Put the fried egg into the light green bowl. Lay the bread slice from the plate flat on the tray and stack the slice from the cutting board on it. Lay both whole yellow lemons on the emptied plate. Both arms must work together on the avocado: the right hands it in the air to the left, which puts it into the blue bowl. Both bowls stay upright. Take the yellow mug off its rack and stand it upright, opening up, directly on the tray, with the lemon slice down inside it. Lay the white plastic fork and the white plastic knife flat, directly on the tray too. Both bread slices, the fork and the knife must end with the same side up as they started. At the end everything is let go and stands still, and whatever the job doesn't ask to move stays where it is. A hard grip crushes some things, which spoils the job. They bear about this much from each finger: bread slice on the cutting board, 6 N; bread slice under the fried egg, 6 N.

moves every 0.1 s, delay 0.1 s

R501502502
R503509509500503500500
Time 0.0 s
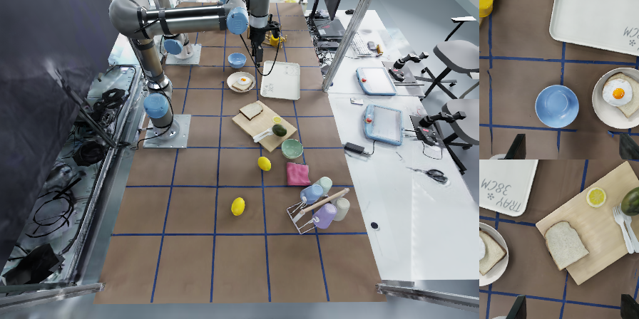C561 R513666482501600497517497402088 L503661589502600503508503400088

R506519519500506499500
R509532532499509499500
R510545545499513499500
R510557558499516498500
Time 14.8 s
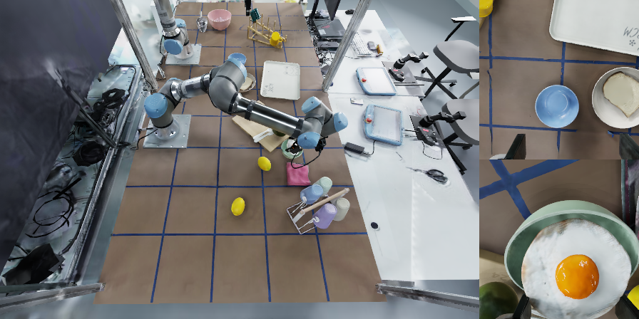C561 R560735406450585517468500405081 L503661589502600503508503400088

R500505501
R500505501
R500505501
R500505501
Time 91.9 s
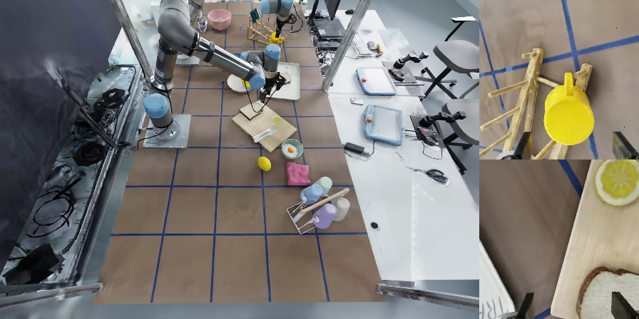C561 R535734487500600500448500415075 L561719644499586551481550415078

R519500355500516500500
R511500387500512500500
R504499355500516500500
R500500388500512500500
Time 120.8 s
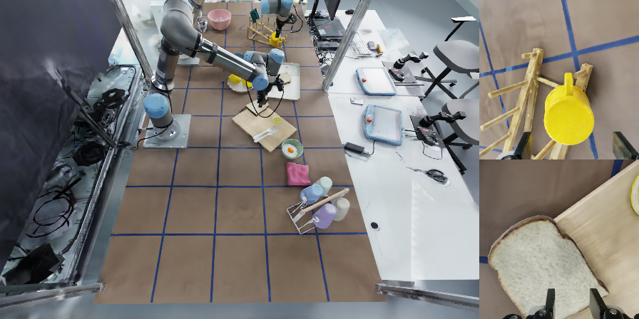C561 R525737481480597489513491401037 L561719644499586551481550415078

R523501522480535506500
R521501523479534505500
R519501523478533504500
R517501523478531503500
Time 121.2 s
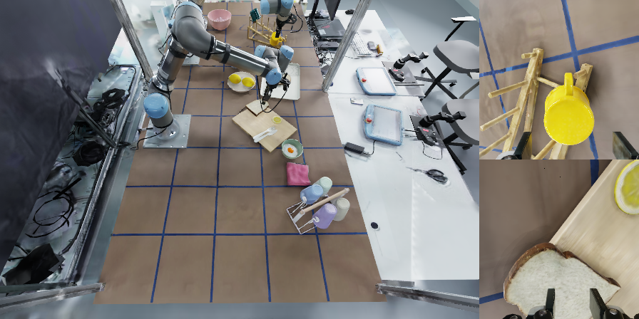C561 R531737487470594481485476404037 L561719644499586551481550415078

R515501522478530502500
R513501521478528501500
R511502520478526500500
R509502519479524499500
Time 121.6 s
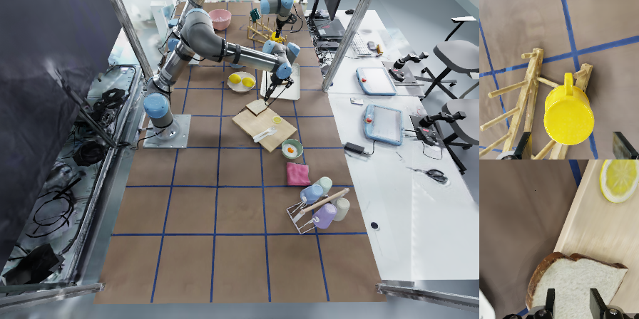C561 R535736492463589473462459417037 L561719644499586551481550415078

R507502518480522498500
R505502516482519498500
R504502514484516498500
R502502512486513498500
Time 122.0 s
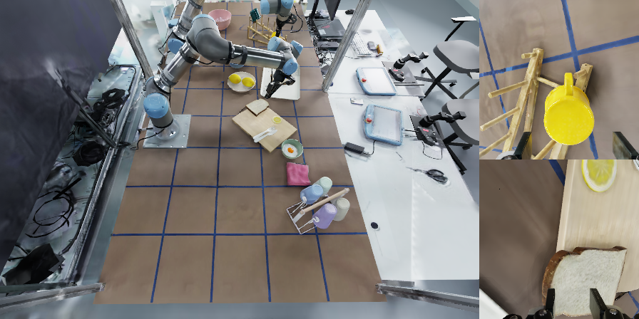C561 R537736496458584466447447433037 L561719644499586551481550415078

R501502509489510499500
R501502507492507499500
R500503505495505499500
R500503503497503500500
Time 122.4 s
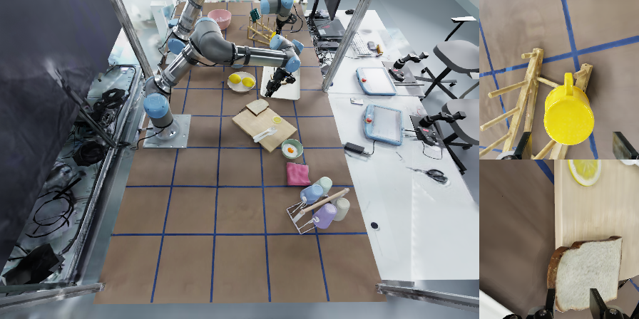C561 R538736498456582462441442444037 L561719644499586551481550415078

R499503502
R499503501
R499503501
R499503501
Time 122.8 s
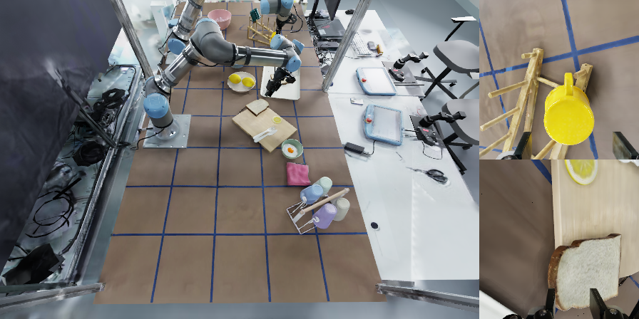C561 R538736499456581462439442446037 L561719644499586551481550415078

R499503501
R499503500
R500502500
hold
hold
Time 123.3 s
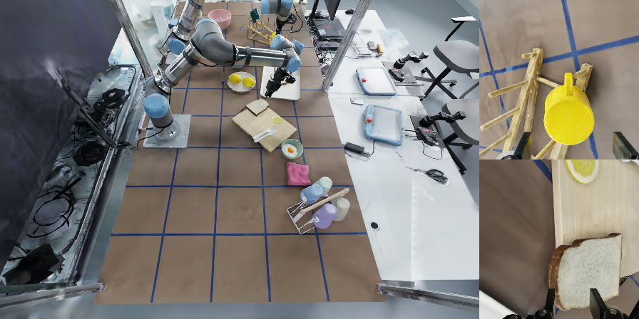C561 R538736499456581461439441446037 L561719644499586551481550415078

hold
hold
R498505499500500500513
R496511498500499500513
R494517497500499500513
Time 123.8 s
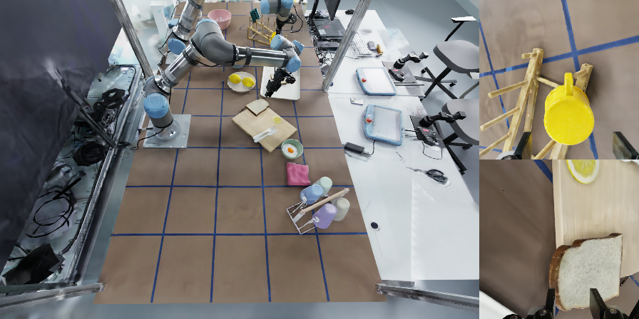C561 R538737499456581461439441446037 L561719644499586551481550415078

R493520496500499500513
R492521495
R493520496
R495519496
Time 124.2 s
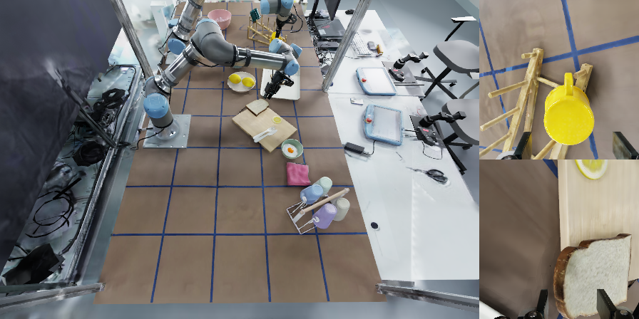C561 R537741498456581461440441446050 L561719644499586551481550415078

R496516496
R497513496
R494509494
R492506492
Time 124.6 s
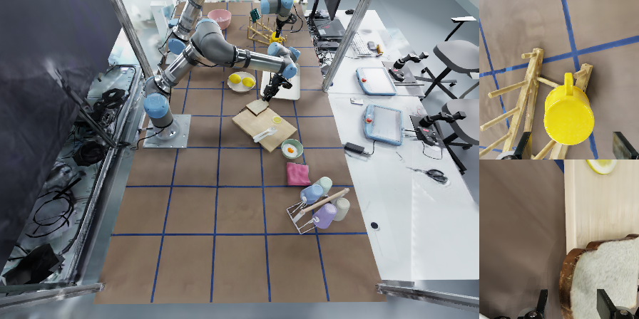C561 R535746498456581461440441446050 L561719644499586551481550415078

R490503490
R489499489
R490498490
R492498491
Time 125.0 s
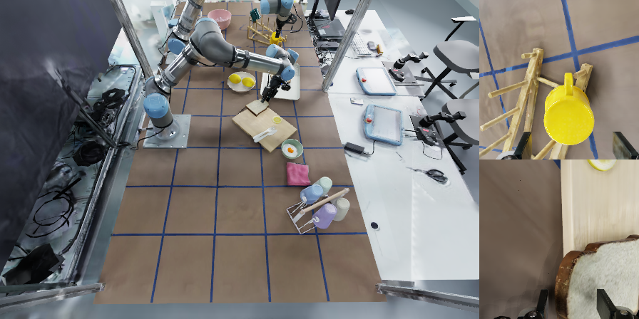C561 R533747496456581461440441446050 L561719644499586551481550415078

R495496494
R497494496
R498488497
R498483497
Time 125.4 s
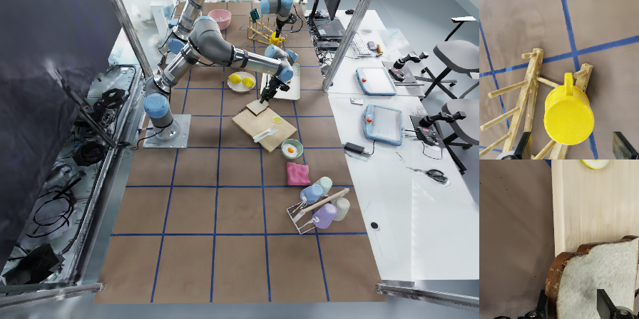C561 R531747494456581461440441446050 L561719644499586551481550415078

R498484497
R497481497
R497479496
R498482497
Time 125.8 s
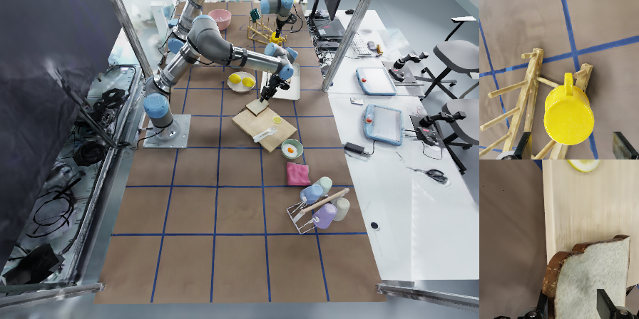C561 R531744494456581461440441446050 L561719644499586551481550415078

R497481496
R496480495
R497483496
R495481495
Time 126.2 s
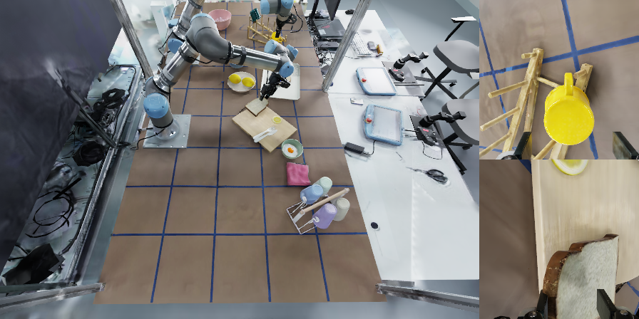C561 R530740493456581461440441446050 L561719644499586551481550415078

R494480494
R495484495
R494482494
R494481493
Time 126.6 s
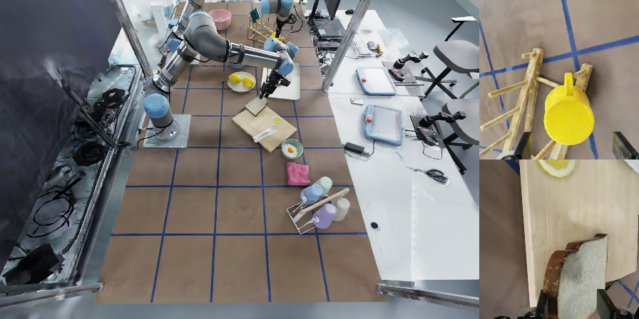C561 R529736492456581461440441446050 L561719644499586551481550415078

R494484494
R493483493
R492482492
R493485493
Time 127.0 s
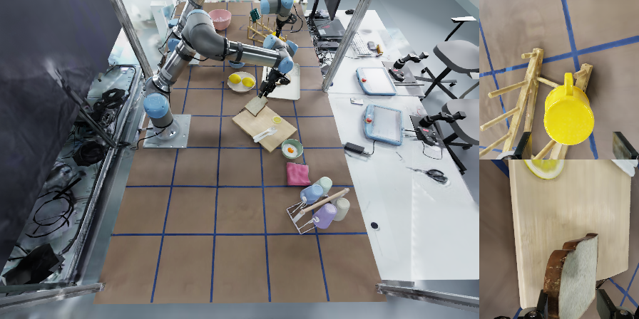C561 R528732491456581461440441446050 L561719644499586551481550415078

R492484492
R491483491
R493486492
R491485491
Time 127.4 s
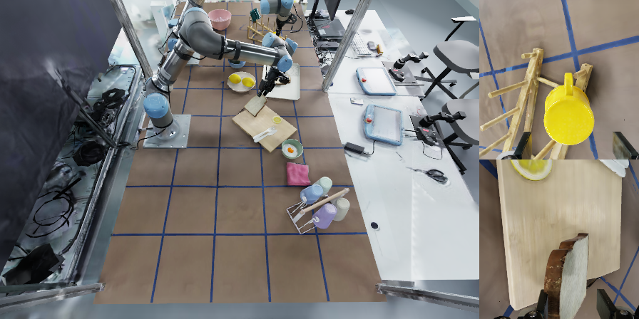C561 R526729490456581461440441446050 L561719644499586551481550415078

R490484490
R491487492
R490488490502500497500
R489490489504500494500
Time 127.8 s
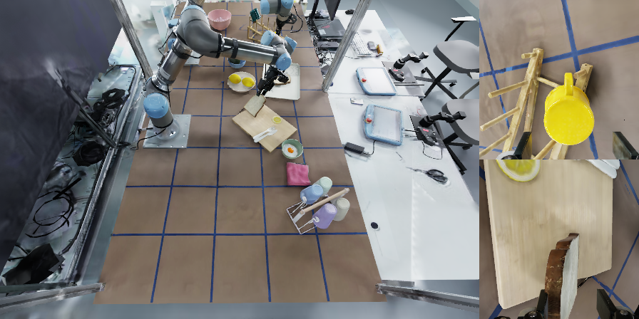C561 R524725487456581461440441446050 L561719644499586551481550415078

R490492491505500494500
R489494490507500492500
R489495490508500491500
R489496490509500490500
